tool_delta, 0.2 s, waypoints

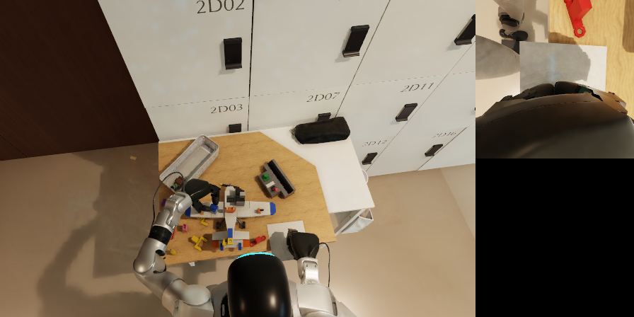R 173 1067 234, -36 92 14, -13 -20 97, 0, tips -27 81 126, -24 86 121, -56 43 54. L -89 993 348, 42 86 -28, 58 -2 81, 13, tips 6 74 128, 2 92 130, 43 42 58. Camera 1115, 0 88 47, 100 0 0

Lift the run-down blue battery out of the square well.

R500500500500500500500t500500500i500501500 L501500499500501500517i500500500
